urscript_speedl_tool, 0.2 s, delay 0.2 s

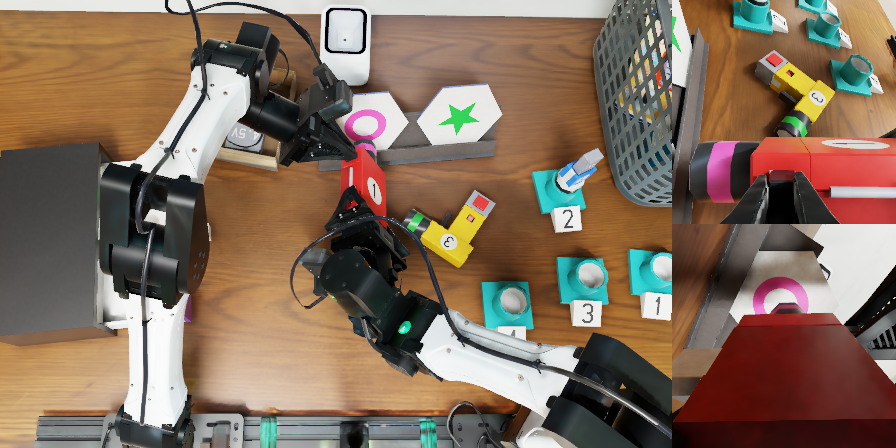R 56 756 286, -3 35 94, -55 -79 27, 76. L 26 742 371, 85 49 -20, -5 -31 -95, 12. Camera 900, 2 94 33, 100 -2 0

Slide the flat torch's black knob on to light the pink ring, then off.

speedl(in_tool([0.005, 0.004, -0.001, -0.03, -0.01, 0.00]), a=5) # right
rq_move(166) # right
speedl(in_tool([-0.006, -0.018, -0.004, 0.03, -0.01, 0.00]), a=5) # left
rq_move(255) # left
